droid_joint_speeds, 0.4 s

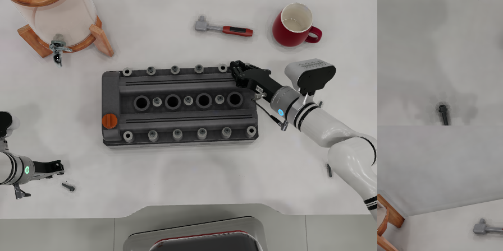R joints 5 108 -108 -89 -123 -28 180, 449 -125 135, 71 48 -51, 22 -84 -49, 12. L joints -14 -83 109 89 120 80 -210, 264 313 56, 2 -13 -99, 17 -98 13, 22. Camera 160 12 972, 20 -2 -98, -10 -99 0

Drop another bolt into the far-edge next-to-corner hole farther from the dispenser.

[0.10, -0.01, -0.20, 0.13, -0.12, 0.27, -0.37, 1.00, -0.30, -0.06, 0.02, -0.52, -0.09, 0.18, -0.04, 0.63]
